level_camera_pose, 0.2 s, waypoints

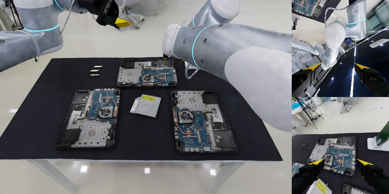R 121 516 721, -32 84 43, 95 27 18, 84. L -44 184 500, 86 0 -51, 41 -59 69, 84. Camera 679, -2 74 67, 100 3 0
R530629430468584543595527518084 L489546375586500449541441569084

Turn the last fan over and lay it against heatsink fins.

done
